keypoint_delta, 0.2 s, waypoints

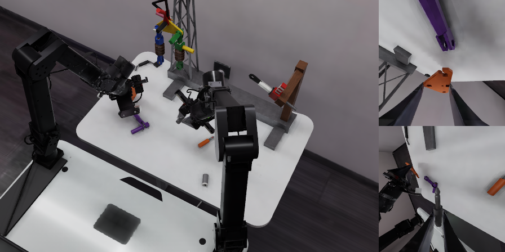R -20 1098 797, -56 78 29, 65 63 -44, 13. L -196 1167 974, 23 80 55, -94 32 -8, 49. Camera 1233, 0 82 57, 100 0 0

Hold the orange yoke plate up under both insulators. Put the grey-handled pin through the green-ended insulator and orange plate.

R517478507483469516461459531 L511493503546474520464493520
